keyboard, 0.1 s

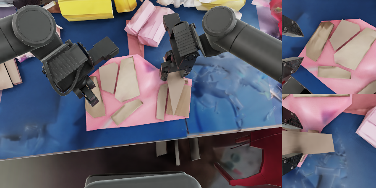R 130 805 317, 0 100 0, 98 0 22, 56. L -154 724 218, 0 100 0, 67 0 -74, 48. Camera 854, 1 96 29, 100 -1 0

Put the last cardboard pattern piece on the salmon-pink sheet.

R> a12 s2 q1 x11 L> a13 f1 s1
